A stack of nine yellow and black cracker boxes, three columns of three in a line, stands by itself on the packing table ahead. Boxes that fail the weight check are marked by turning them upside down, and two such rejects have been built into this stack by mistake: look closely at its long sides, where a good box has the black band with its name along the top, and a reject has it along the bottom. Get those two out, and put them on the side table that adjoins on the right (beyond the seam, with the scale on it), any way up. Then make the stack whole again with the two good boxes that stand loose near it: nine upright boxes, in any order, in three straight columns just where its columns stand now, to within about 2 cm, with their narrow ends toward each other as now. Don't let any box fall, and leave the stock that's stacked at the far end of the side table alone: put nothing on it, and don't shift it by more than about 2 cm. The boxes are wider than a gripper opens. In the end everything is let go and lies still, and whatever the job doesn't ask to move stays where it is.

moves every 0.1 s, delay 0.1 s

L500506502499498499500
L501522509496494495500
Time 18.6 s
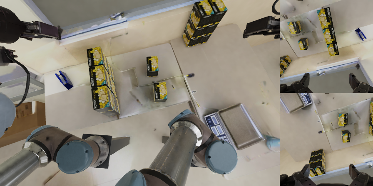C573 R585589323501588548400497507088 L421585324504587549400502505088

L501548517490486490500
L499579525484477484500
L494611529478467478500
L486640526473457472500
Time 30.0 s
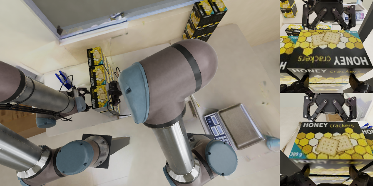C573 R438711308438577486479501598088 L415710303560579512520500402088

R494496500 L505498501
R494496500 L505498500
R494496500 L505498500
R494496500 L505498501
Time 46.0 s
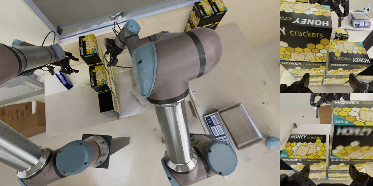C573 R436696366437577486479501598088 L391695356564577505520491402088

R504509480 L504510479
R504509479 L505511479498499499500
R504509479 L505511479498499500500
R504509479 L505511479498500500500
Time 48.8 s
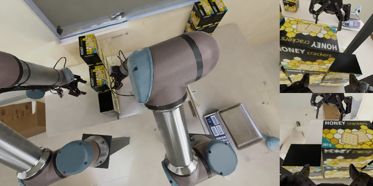C573 R441713333438577486479501598088 L400713324567574496519478404088

R504512480 L506512479
R504512479 L506512479497500500500
R504512479 L506512479
R504512479 L506512479497500499500
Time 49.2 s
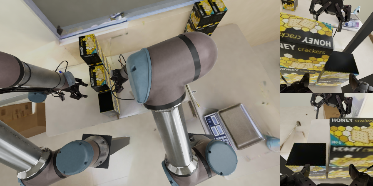C573 R442716329438577486479501598088 L402715319568573495519476405088

R503509484 L505509483
R503510484 L505510483
R503510483 L505510483498500499500
R503511482 L506511482
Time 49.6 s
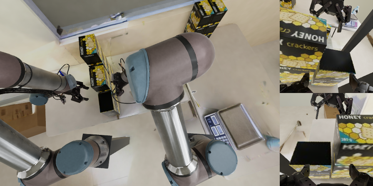C573 R442718324438577486479501598088 L403718315568573493519473406088

R503512481 L506512481
R503512481 L506511481498500500500
R503511482 L506511482
R503510484 L506510484
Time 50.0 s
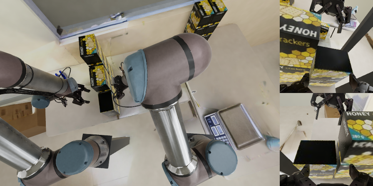C573 R443721319438577486479501598088 L405720310569572493519472406088

R503509487 L505509486498500500500
R503508488 L505508488
R502508489 L505508489
R502508490 L505508490498500500500
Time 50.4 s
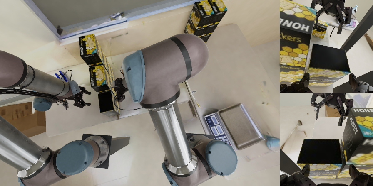C573 R443723316438577486479501598088 L406723307569572492519471406088

R502507491 L504507491
R502507492 L504507492
R502506493 L504506493498500499500
R501506494 L504506493
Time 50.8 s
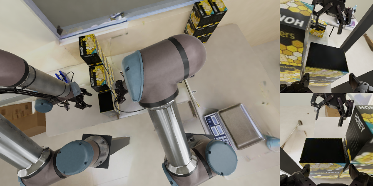C573 R444725314438577486479501598088 L407724305569572491519470407088

R501505494 L503505494
R501505495 L503504495
R501504495 L503504495
R501504496 L503504496
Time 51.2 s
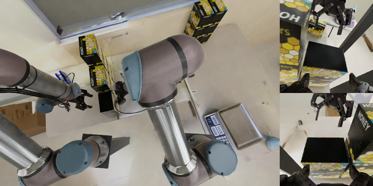C573 R444726312438577486479501598088 L408726303569571490519468407088

R501504496 L502503496
R501503497 L502503497
R501503497 L502503497499500500500
R501503497 L502503497
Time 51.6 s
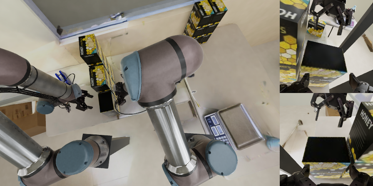C573 R444727311438577486479501598088 L408726302569571490519468407088

R501503497 L502503497
R501503497 L502503497
R501503498 L502502497
R501503498 L502502497
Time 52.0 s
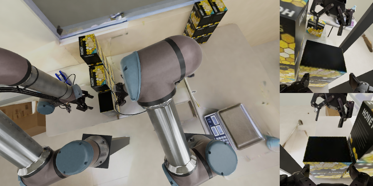C573 R444727310438577486479501598088 L409727302569571489519468407088

R501503498 L502502497
R501503497 L502503497
R501502498 L501503497499500500500
R501502498 L501502498
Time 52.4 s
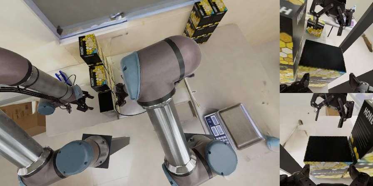C573 R444728310438577486479501598088 L409728301569571489519468407088

L501501499
L500501499
hold
hold
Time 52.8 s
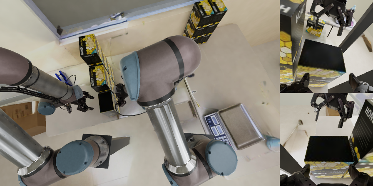C573 R445728309438577486479501598088 L410728300569571489519467408088

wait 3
R499506500 L501506500
R498512500 L502512501
R498517500 L502517501
R497520501 L503521501
R497522501 L503522501
R496523500 L503523501
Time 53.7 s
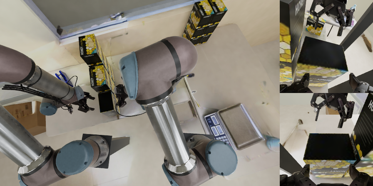C573 R444732309438577486479501598088 L410732300569571488519466408088

R496524500 L504524502
R496521500 L503521502
R496521500 L504521502
R495521500 L505521502
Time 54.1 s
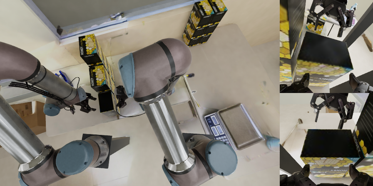C573 R444738309438577486479501598088 L411737300569571488519466408088

R494522500 L506522502
R494522500 L506522502
R494520500 L506520501
R493518500 L507518502
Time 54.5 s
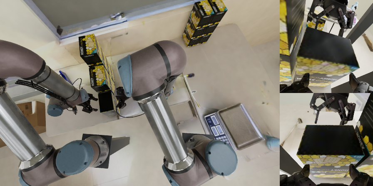C573 R442743308438577486479501598088 L412742301569571488519466408088

R492516499 L508516502
R493511500 L507511502
R494508500 L506507502
R495504500 L504504501
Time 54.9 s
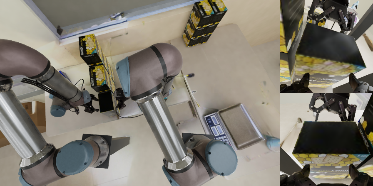C573 R441747308438577486479501598088 L413746301569571488519466408088

R494502500 L505502502
R493501499 L507501502
R492500499 L508500502
R491500499 L509500502
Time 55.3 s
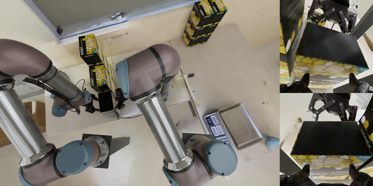C573 R440748308438577486479501598088 L414747302569571488519467408088

R491500499 L509500501
R492500500 L508500501
R493499500 L507499501
R494497500 L506497501
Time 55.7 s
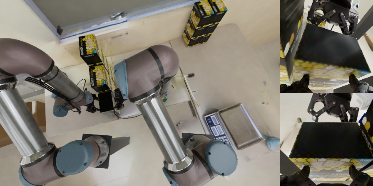C573 R438748308438577486479501598088 L416747302569571489519467408088

R495494500 L505494500
R495490500 L505491500
R494487500 L505487501
R494484500 L505484501
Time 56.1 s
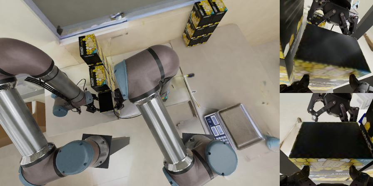C573 R438747308438578486479501598088 L416747302569572488519467408088

R495481500 L505482501
R495479499 L505481500
R495483499 L506484500
R495488500 L506488500
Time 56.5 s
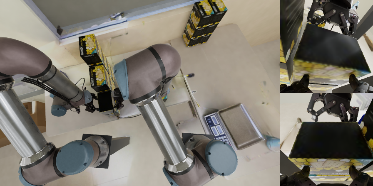C573 R438744308439578486479501598088 L416743302569571488519467408088

R495492500 L506492500
R495494500 L506495500
R495495500 L505496500
R494496500 L505497501
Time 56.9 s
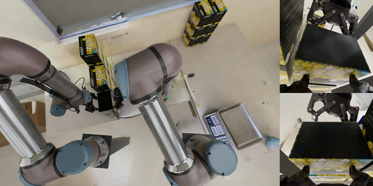C573 R438742307439578486479501598088 L416742302569572488519467408088

R494496500 L505497501
R494496500 L505497501
R494496500 L505497501
R494496500 L505497501
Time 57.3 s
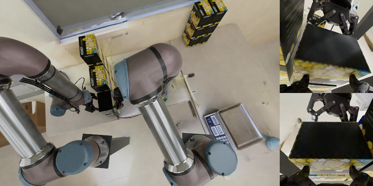C573 R438742308439578486479501598088 L416742302569572488519467408088

R494496500 L505497501
R494496501 L505497501
R494496500 L505497501
R494496500 L505497501
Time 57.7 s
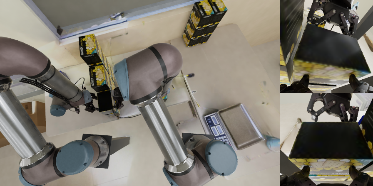C573 R438742308439578486479501598088 L416742302569572488519467408088

R494496500 L505497501
R494497501 L505497502
R494497501 L505497502
R494497500 L505497501
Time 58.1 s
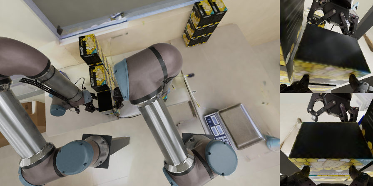C573 R438742308439578486479501598088 L416742302569572488519467408088

R494497499 L505497500
R494497499 L505498500
R494497500 L505498501
R499496497500499500500 L510497498
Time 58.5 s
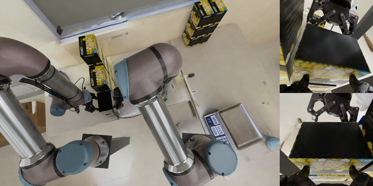C573 R438742308439578486479501598088 L416742302569572488519467408088

R504495494 L515496494
R509494490 L520495490500499499500
R513494488500498501500 L525495488
R512494491 L524495491
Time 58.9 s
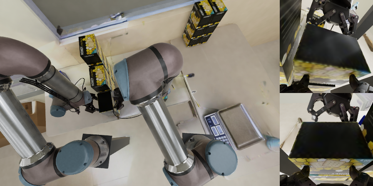C573 R440742306439578485479502598088 L417741301569572489520467408088

R513494491 L524495491
R514493492 L525494492
R516493493500498501500 L528494493
R518493493 L529494493501499499500
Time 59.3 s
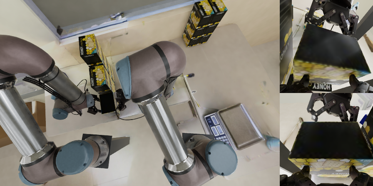C573 R444741304439578485478502598088 L421741298569572489520466408088

R514493494 L525494494
R515494495 L527495495
R517495496 L529495496
R518495497 L530495497500499498500
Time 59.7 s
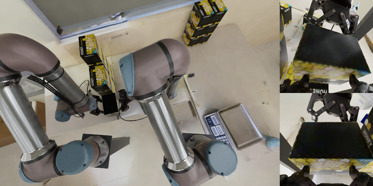C573 R449741303440578484477502597088 L426740296569572490521467408088

R519494497500498502500 L530494498
R518494498 L530494498
R519494499 L530494499
R519494500 L530494500
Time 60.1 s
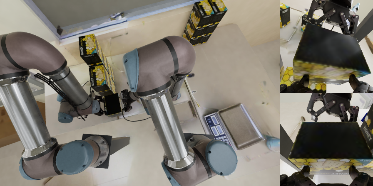C573 R454740302440578484477502597088 L432740296569572490522467408088

R519494501 L530494501500499499500
R521495501 L532495502
R521495502 L532495503
R521495502 L532494503
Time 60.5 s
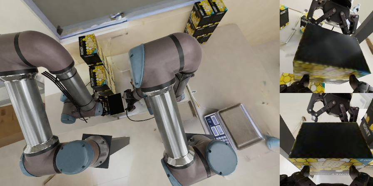C573 R459740302440578483476502597088 L437739296569572490522466409088

R516495501 L527495502
R517496502 L528495503
R517496503 L528495504
R518495504 L529495505
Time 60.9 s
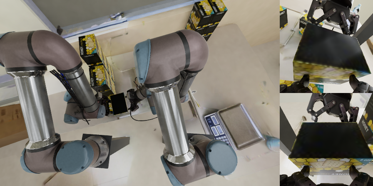C573 R464739303439578483476502597088 L442739296569572490523466409088

R520495504 L531496505
R521495505 L532496506
R520495505500499501500 L531495506
R521495505 L532495506
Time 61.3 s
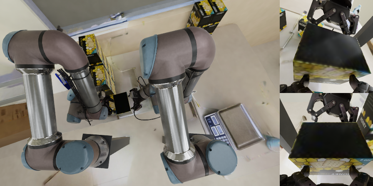C573 R470739304439578483476502597088 L447739297569572490523466409088

R521496505 L532496505
R515496503 L526495504
R516496503 L527496505
R516496504 L528496505
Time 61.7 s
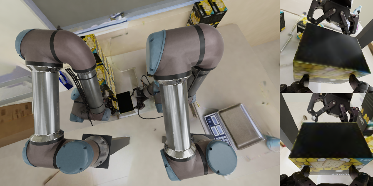C573 R475738305440578483475502597088 L453738298569572490523466409088

R517496505 L528496506
R519496505 L531496506501500500500
R520496506 L532496507
R520496506 L531495507
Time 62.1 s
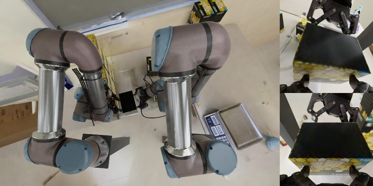C573 R480738306440578483475502597088 L458738299569572490523466409088

R521496506 L533496507
R521497505 L533496507
R521496505 L532496507
R521496506 L532496507
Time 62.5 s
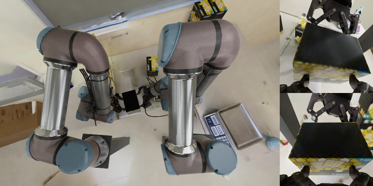C573 R486738307440578483475502597088 L463738301568572491523466409088

R522497506500499501500 L533496507
R521496506 L532496507
R521496506 L532496507
R522497506 L534496507
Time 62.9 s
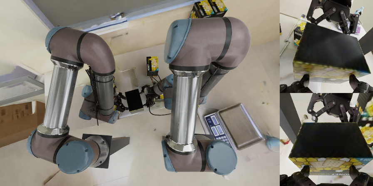C573 R491737309440578483475502597088 L469737302568572491523466409088

R522497506 L533497507
R520497506 L532496507
R521497506 L532496507
R522498506 L533496508
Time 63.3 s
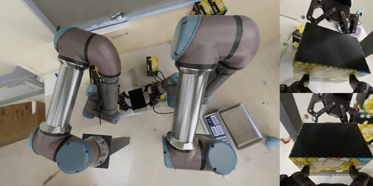C573 R497737311440578482474502597088 L475737304568573491523466409088

R521497506 L532496507
R521497506 L532496508
R522497507 L533496508
R522497507 L533496508
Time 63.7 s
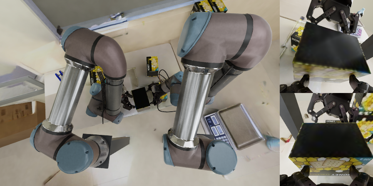C573 R503737312440578482474502597088 L481737305568573491524466409088

R521497507 L532495508
R521497507 L532495509
R517498506 L528496508
R517498506 L528496508
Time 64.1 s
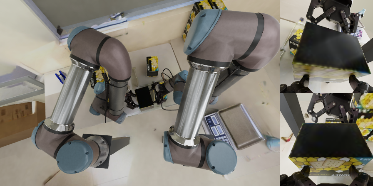C573 R509737314440578482474502597088 L486737307568573491524466409088

R516497506 L527495508
R517498507 L528495508501500499500
R520498507 L531496508
R520498507 L531496508
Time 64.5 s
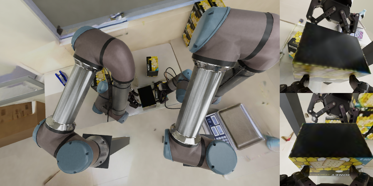C573 R513737315440578482474502597088 L491737308568573491524466409088

R520498507 L531496509
R521498508 L532496509
R522498508 L533497509
R521498508 L532497509
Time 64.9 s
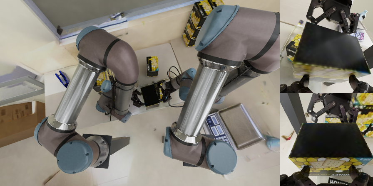C573 R519737317440578482474502597088 L497737310568573491524466409088

R520498507 L531496509
R521498507 L532497509
R522499508 L533497509
R521499507 L532497509
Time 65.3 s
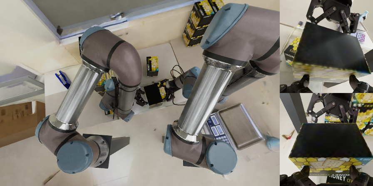C573 R525737319440578482474502597088 L502737312568573491524466409088

R520499507 L531497509
R521499507 L532497509
R522499508 L533497509
R516498506 L527497507
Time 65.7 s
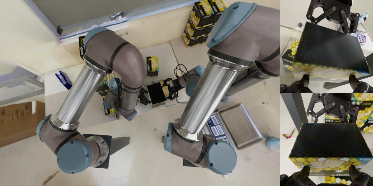C573 R530737321440578482474502597088 L508737314568573491524466409088

R515498506 L526496507
R516499506 L527497507
R518499506500499501500 L529498508
R519500507 L530498508
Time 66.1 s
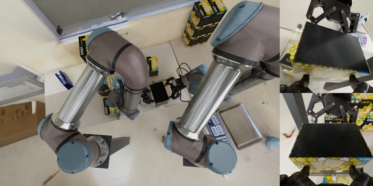C573 R535737322440578482474502596088 L513737315568573491524466409088

R520500507 L530497509
R521500507 L532498509
R521500507 L532497509
R521500507 L531497509
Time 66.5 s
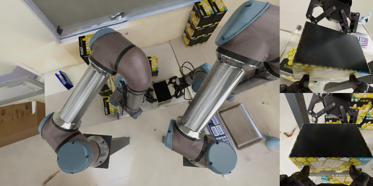C573 R540737324440578482473501596088 L518738317568573491524466409088

R515499505 L525497507
R516500505 L526497507500500500500
R516501505 L526498507
R517501506 L527498508
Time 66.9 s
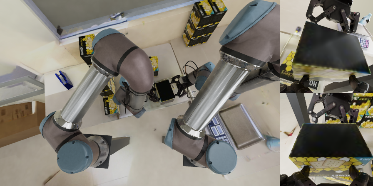C573 R545737326440578482473501596088 L523738318568573491524466409088

R518501506 L529498508
R520502507 L530498509
R520502507 L531498509
R520502506 L530498509
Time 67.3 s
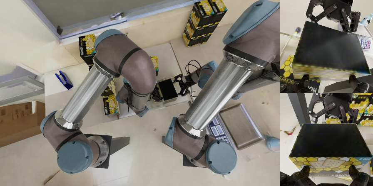C573 R550738328440578482473501596088 L528739320567573491525466409088

R520502506 L531498509
R520502506 L531499509
R520503506 L530500509
R519503506 L530501508
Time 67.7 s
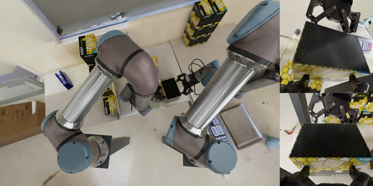C573 R556739330440578482473501596088 L534739322567573491525466409088

R519503506 L530501508
R520503506 L530501508
R519503506 L530501508
R519504506 L530501508
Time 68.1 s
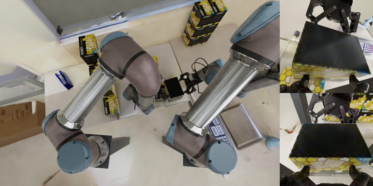C573 R562739332440578482473501596088 L539740324567573491525466409088

R519504506 L530501508
R519504506 L529502508
R519504506 L529502508
R519505506 L529502508
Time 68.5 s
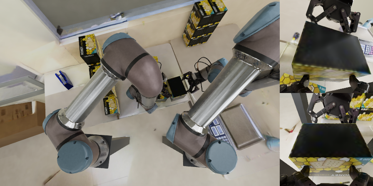C573 R567741333440578482473501596088 L545741326567573491525466409088

R519505506 L529503508
R519505506 L529503508
R519505506 L529503508
R518505506 L529503508
